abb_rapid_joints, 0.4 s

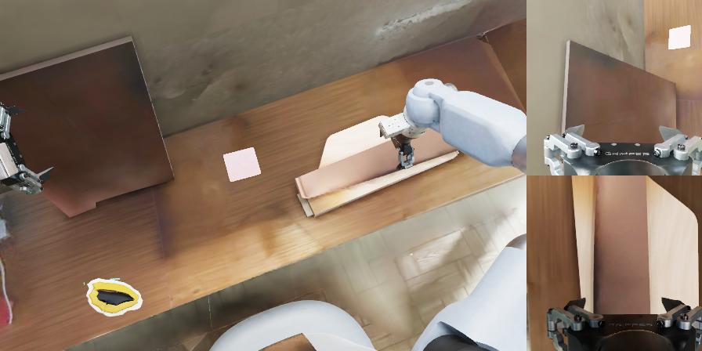R joints -134 -31 65 77 25 -5 -50, 453 -480 91, 1 0 -100, 100 -1 1, 103. L joints 120 24 -119 -96 -15 29 74, 570 272 536, 56 -23 -80, -82 1 -57, 103. Camera 166 12 1183, 30 -11 -95, -35 -94 0
T_ROB_R: MoveAbsJ [-134.3,-30.6,65.4,76.9,25.2,-5.2,-50.0], vmax, fine, tool0;
T_ROB_R: g_MoveTo 103.4;
T_ROB_L: MoveAbsJ [119.9,24.5,-118.7,-96.4,-15.3,28.6,74.0], vmax, fine, tool0;
T_ROB_L: g_MoveTo 102.7;

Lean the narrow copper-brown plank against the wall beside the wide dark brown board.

T_ROB_R: MoveAbsJ [-136.0,-31.4,65.5,76.3,25.6,-5.3,-48.4], vmax, fine, tool0;
T_ROB_L: g_MoveTo 103.4;
